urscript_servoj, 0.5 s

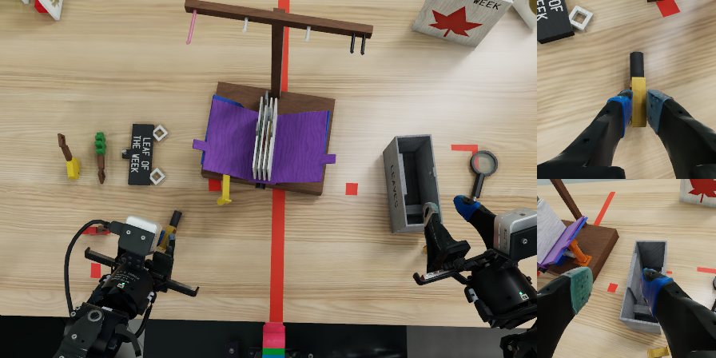R joints -42 73 -16 111 67 -4 25, 244 -207 187, 85 34 -40, 27 -94 -23, 36. L joints 24 -33 20 88 -26 0 8, 215 162 28, 67 -25 -70, -31 -95 5, 10. Camera 132 7 822, 22 0 -98, 1 -100 0
servoj([-0.7406, 1.2780, -0.2828, 1.9405, 1.1736, -0.0742, 0.4449]) # right
rq_move(158) # right
servoj([0.4248, -0.5742, 0.3541, 1.5359, -0.4597, -0.0040, 0.1392]) # left
rq_move(227) # left

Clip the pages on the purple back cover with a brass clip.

servoj([-0.5880, 1.0494, -0.3633, 1.9734, 1.4118, 0.1627, 0.1823]) # right
servoj([0.4851, -0.6196, 0.3160, 1.6883, -0.4853, 0.0348, 0.2223]) # left
rq_move(255) # left
